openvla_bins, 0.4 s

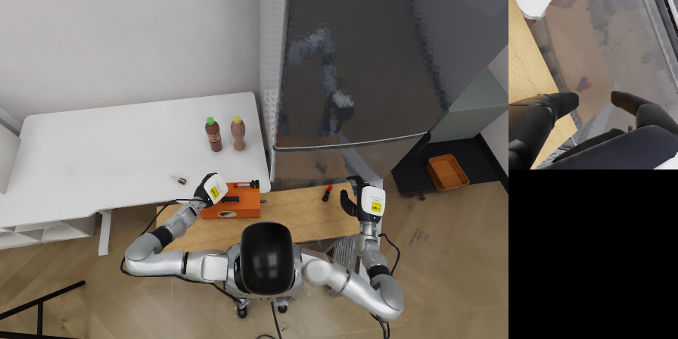R 332 59 981, -40 -43 81, 32 -89 -32, 37, tips -19 97 189, -20 148 198, -18 101 111, -37 101 107, -57 105 101. L -170 79 1077, -20 4 98, 78 -60 18, 25, tips 10 101 189, 12 142 194, 12 102 112, 31 108 109, 50 113 101. Camera 1120, -1 -46 -89

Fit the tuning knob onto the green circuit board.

128 128 128 128 128 128 108 128 128 128 128 128 128 128 128 128 128 128 128 128 128 128 128 129 127 126 128 128 102 128 126 129 128 131 129 128 128 128 128 128 128 128 128 128
